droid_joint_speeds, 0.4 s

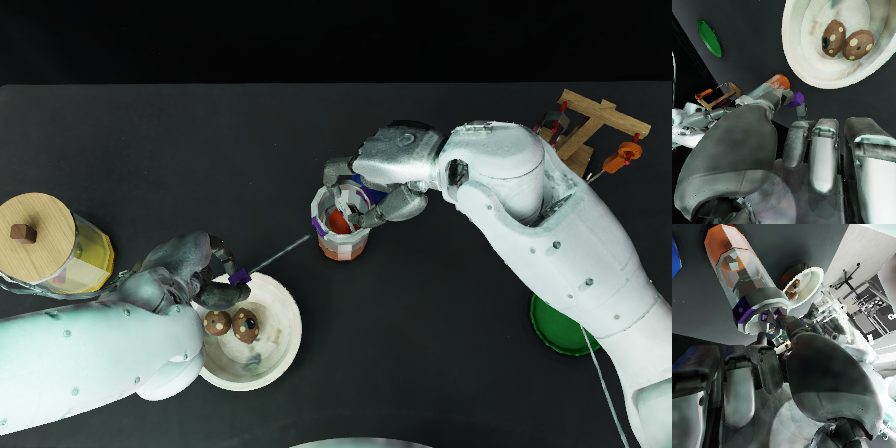R joints 58 -32 38 85 -115 36 17, 459 -5 185, -24 45 -86, -87 -49 -1, 27, tips -52 -74 198, -49 -111 198, -26 -72 102, -8 -80 92, 10 -87 83. L joints 144 -27 -75 127 -5 -34 -19, 370 142 159, -10 -43 -90, 76 55 -35, 12, tips -40 87 189, -42 109 190, -23 77 100, -6 82 91, 13 89 80. Camera 243 18 951, 24 -1 -97, -3 -100 0

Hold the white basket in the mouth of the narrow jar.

[-0.02, 0.00, -0.01, 0.00, -0.01, -0.02, 0.01, 1.00, 0.000, 0.000, 0.000, 0.000, 0.000, 0.000, 0.000, 0.000, 0.000, 0.000, 0.000, 0.000, 0.000, 0.000, 0.000, -0.02, 0.04, 0.03, -0.02, 0.03, 0.00, 0.00, 1.00, 0.000, 0.000, 0.000, 0.000, 0.000, 0.000, 0.000, 0.000, 0.000, 0.000, 0.000, 0.000, 0.000, 0.000, 0.000]
